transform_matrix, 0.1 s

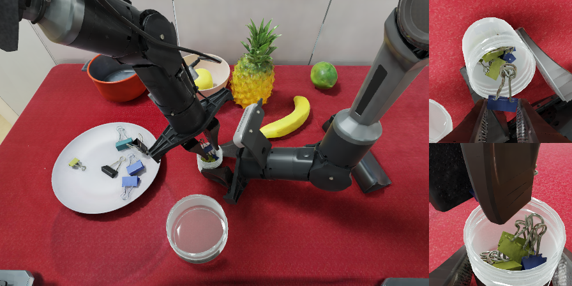R 266 -8 26, 30 85 -44, 94 -34 -1, 51. L 255 -1 89, -2 -33 -94, 64 -73 24, 19. Camera -2 -22 458, 59 2 -81, 2 -100 -1
right matrix: 0.156 0.942 0.299 0.266 0.408 -0.337 0.849 -0.008 0.900 -0.010 -0.437 0.026; gripper: 0.051
left matrix: 0.769 0.639 -0.024 0.255 0.597 -0.731 -0.329 -0.001 -0.228 0.239 -0.944 0.089; gripper: 0.019

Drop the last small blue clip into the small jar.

right gripper: 0.047
left matrix: 0.763 0.646 -0.012 0.258 0.606 -0.721 -0.336 -0.005 -0.226 0.249 -0.942 0.085; gripper: 0.013
